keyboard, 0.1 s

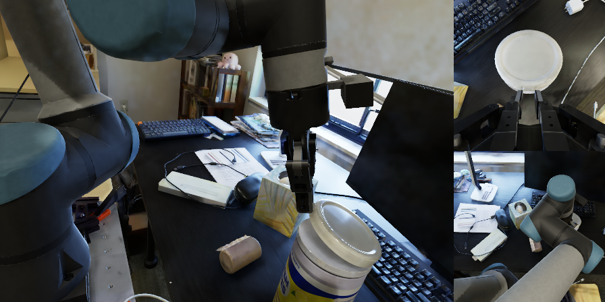R 141 192 306, 30 95 -10, -33 0 -94, 16. Camera 448, 6 41 91, 99 -14 0

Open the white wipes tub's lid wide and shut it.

> a1 f3 l1 x16
